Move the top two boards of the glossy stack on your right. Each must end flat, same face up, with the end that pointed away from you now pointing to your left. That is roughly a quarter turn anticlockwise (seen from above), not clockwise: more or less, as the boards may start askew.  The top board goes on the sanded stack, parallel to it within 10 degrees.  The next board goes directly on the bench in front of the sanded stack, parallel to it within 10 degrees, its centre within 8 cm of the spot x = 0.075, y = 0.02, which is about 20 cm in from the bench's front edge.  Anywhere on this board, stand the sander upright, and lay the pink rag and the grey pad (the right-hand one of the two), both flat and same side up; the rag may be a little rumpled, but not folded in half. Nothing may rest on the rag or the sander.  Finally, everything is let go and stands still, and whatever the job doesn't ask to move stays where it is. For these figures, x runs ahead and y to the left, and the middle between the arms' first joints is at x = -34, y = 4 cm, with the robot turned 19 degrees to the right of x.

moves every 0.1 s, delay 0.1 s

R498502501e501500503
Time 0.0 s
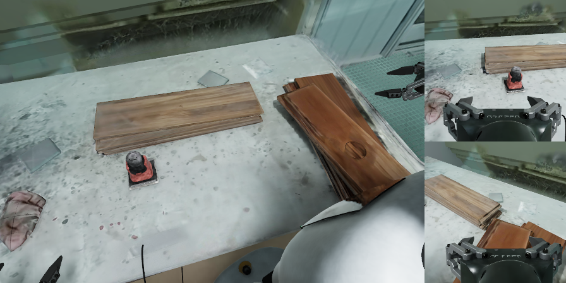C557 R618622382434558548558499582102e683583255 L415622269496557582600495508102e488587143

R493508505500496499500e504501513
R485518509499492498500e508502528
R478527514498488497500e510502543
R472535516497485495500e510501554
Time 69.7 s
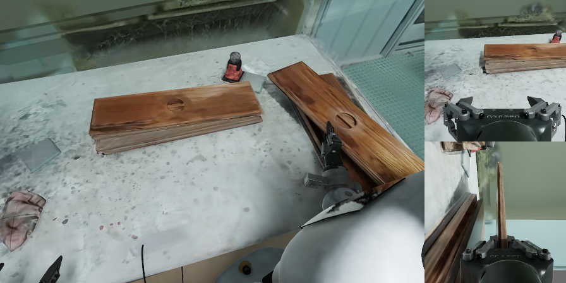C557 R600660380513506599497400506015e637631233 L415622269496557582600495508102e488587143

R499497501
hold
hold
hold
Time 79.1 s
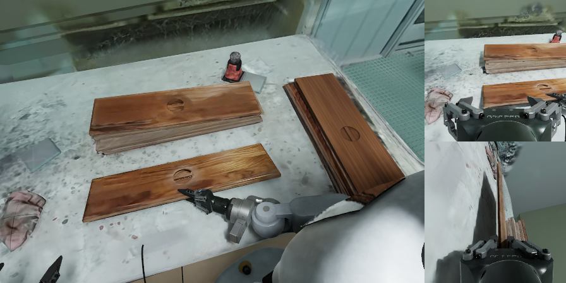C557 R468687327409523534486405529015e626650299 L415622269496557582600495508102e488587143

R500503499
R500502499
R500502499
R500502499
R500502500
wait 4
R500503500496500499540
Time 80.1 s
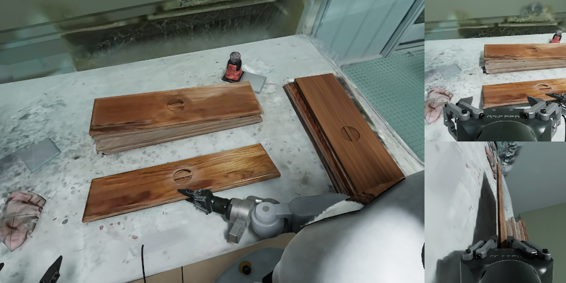C557 R468687327409524534486405529015e625650299 L415622269496557582600495508102e488587143

R500504501492500498540
R500502503488500497540
R499499505485500497535
R499499506484501497522
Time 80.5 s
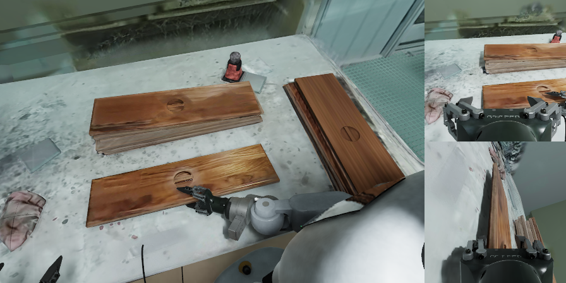C557 R468691327410533529482412543057e625650299 L415622269496557582600495508102e488587143

R500500507484501497512
R500501507484501497500
R499500507484501497500
R498500506484501497500
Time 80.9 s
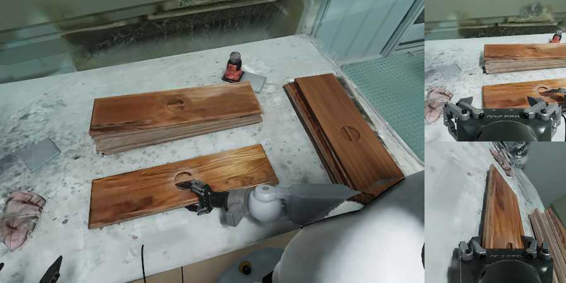C557 R468695327413545520476426563075e625650300 L415622269496557582600495508102e488587143

R498501506484501497500
R501500499489501498500
R503499493494501498500
R504498487497500499500
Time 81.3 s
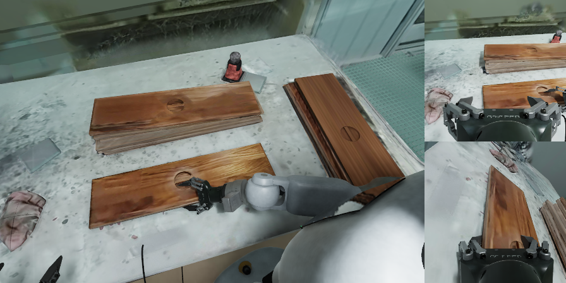C557 R468697326415552511474441576075e623651301 L415622269496557582600495508102e488587143

R504497486
R507491482
R508481479
R506476482
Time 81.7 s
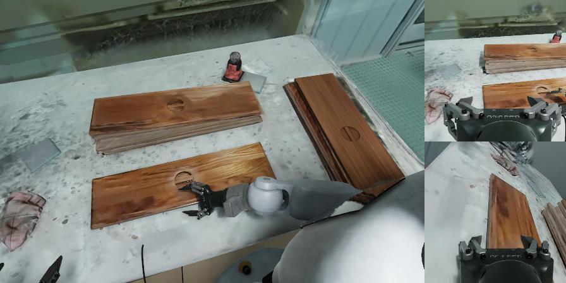C557 R469693321415552510474442577075e624651299 L415622269496557582600495508102e488587143

R505479487e505501489
R504490493e503501490
R502497498
R502502501
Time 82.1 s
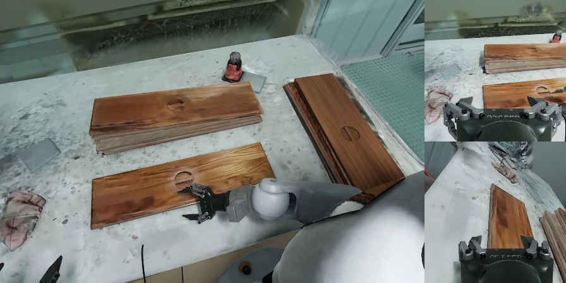C557 R470686316415552510474442577075e626651296 L415622269496557582600495508102e488587143

R502502501
R502502501
R502502501
R502502500
R501502500
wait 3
R505498511499502501515
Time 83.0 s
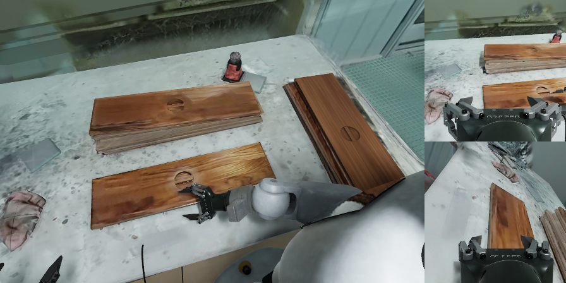C557 R470687316415552510474442577075e626651296 L415622269496557582600495508102e488587143

R509495521498504501515
R513493531498505501511
R513491533497505502500
R514492535497505502500e507498496
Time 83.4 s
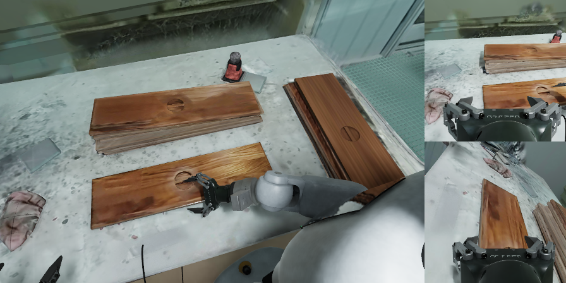C557 R474685325415551513479445580089e628650296 L415622269496557582600495508102e488587143

R509495522498503501500e503500493
R509495522498503501500
R510493527497504501500
R513491536497506501500
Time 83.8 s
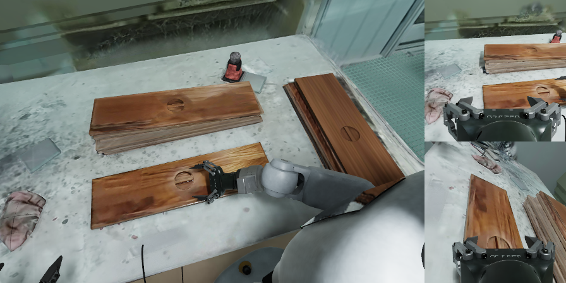C557 R478683335415550515484448584089e631649295 L415622269496557582600495508102e488587143

R508494524499503501500
R509494524499503501500
R511494528497504501500e501500497
R514492537498506501500e501500497
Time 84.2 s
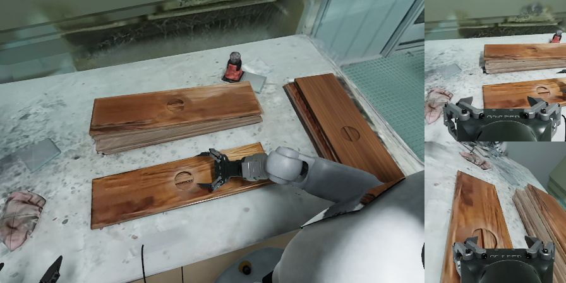C557 R483681346415550518489450586089e632649296 L415622269496557582600495508102e488587143

R508495523498504501500
R509496522498503501500
R511495528497504502500
R515493538497506502500
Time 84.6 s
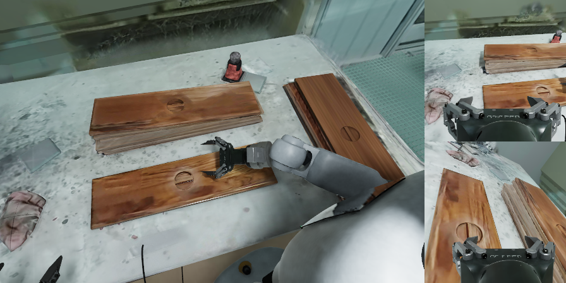C557 R487678358415549521496454589089e632648296 L415622269496557582600495508102e488587143

R509496524498504501500
R509496525499504500500
R511496529497504501500
R514493538497505501500
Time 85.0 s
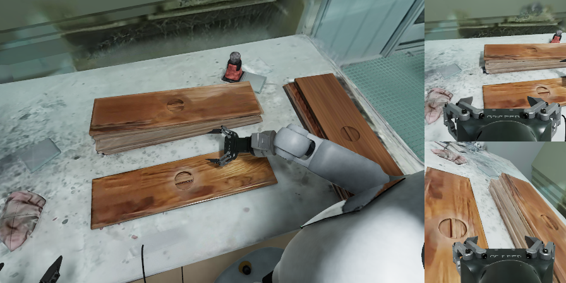C557 R491676366416548524501457590089e633648298 L415622269496557582600495508102e488587143

R510496525499504501500
R509496524499504501500e496502501
R511497528497504501500
R514494537496506501500
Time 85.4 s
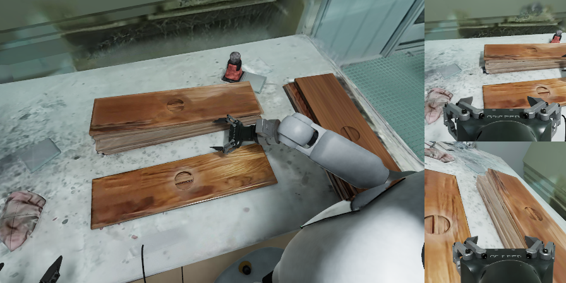C557 R496675377416548527507460591089e632648300 L415622269496557582600495508102e488587143

R509495525498504501500
R509496524498504501500
R511496528497504501500
R514493538497506502500
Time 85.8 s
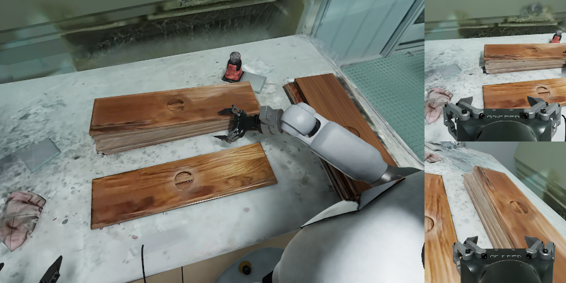C557 R500673388417548530513464593089e630648302 L415622269496557582600495508101e488587143

R509496525499504501500
R510498524498504501500
R511497528497504501500
R515494538497506501500
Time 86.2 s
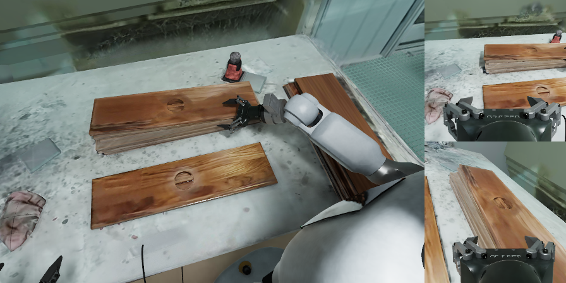C557 R504671398418547533519468593089e629648306 L415622269496557582600495508101e488587143

R509496525498504501500
R509497524498504501500
R511497528497504501500
R515494537497506501500
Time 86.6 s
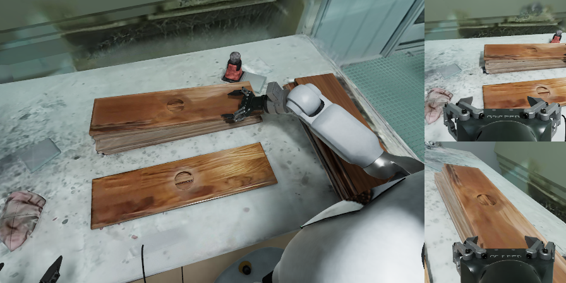C557 R508670409420547536525472593089e627647310 L415622269496557582600495508101e488587143

R510496525498504501500
R509497524498504501500
R511497529497505501500
R514495537496506502500
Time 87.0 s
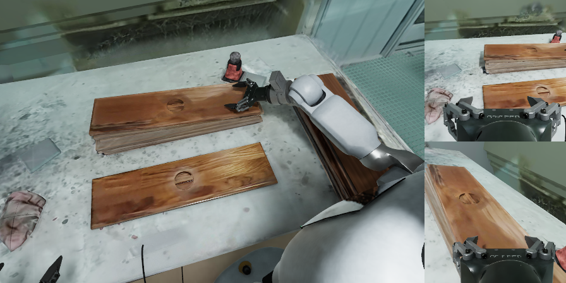C557 R514669421422548540532476592089e625646315 L415622269496557582600495508101e488587143

R509497524497504501500
R510498524498504501500
R511497529497504502500
R514495537496506502500
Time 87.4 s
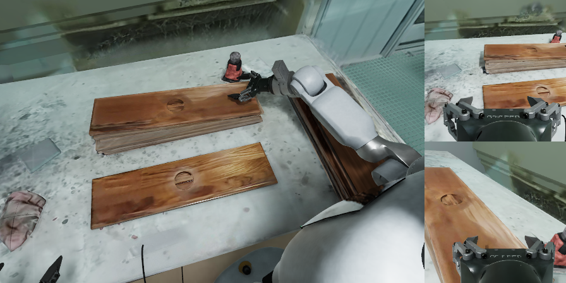C557 R517668430423548542537481591089e622644319 L415622269496557582600495508101e488587143

R510496525498504501500
R509497524498504501500
R512499529497505501500
R514495537497506502500
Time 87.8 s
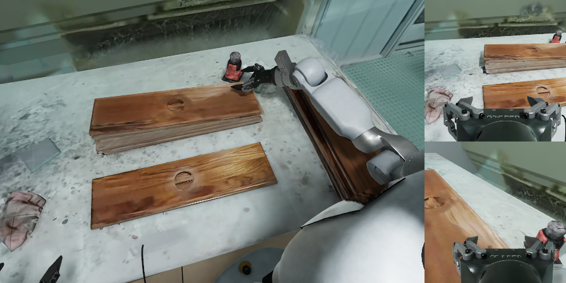C557 R522667441425548545543485589089e620642324 L415622269496557582600495508101e488587143

R509497524498504501500
R510498524497504501500
R512498529496505501500
R514496537496506502500
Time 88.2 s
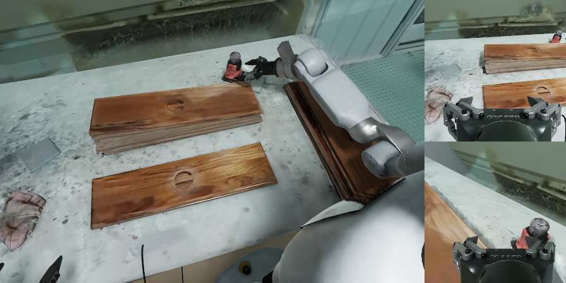C557 R526666452427549547549489587089e617639330 L415622269496557582600495508101e488587143

R509497524498504501500
R509499522498504501500
R510499525497504501500
R510498527497504501500
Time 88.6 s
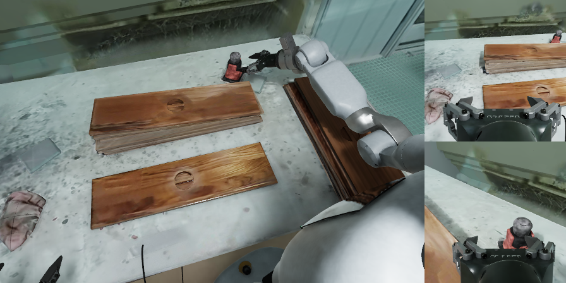C557 R530666462429550550554493584089e613636336 L415622269496557582600495508101e488587143

R508497522498503501500
R507499516499503501500
R506500513499502501500
R504500511499502501500
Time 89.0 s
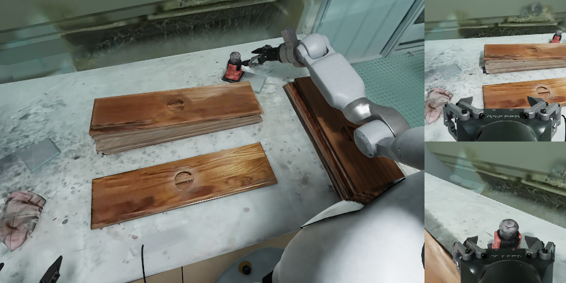C557 R533665469431550551558496582089e611632341 L415622269496557582600495508101e488587143

R503499510
R503498508499501500500
R502499507
R502499506499501500500
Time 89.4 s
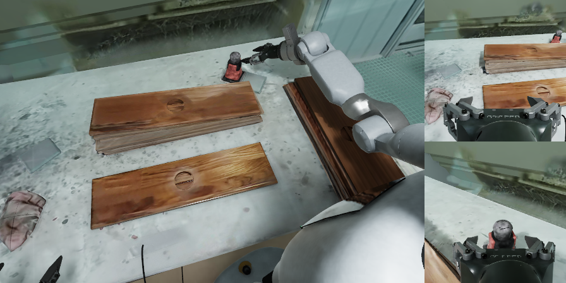C557 R535665473431550552559498580089e610630343 L415622269496557582600495508101e488587143

R502500505
R502500506500501500500
R502500505
R501500502
